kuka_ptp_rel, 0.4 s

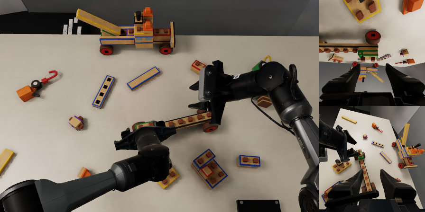R joints 10 96 -76 45 63 -95, 344 -95 224, 20 65 -73, 98 -10 18, 45. L joints -55 102 -67 46 60 78, 288 48 129, 64 19 -75, -28 96 0, 69. Camera 9 5 865, 43 -1 -90, 0 -100 1

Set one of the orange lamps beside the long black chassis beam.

R: GRIP(45.7)
L: PTP_REL {A1 9.23, A2 -6.46, A3 7.25, A4 -28.18, A5 -1.16, A6 10.35}
L: GRIP(46.4)
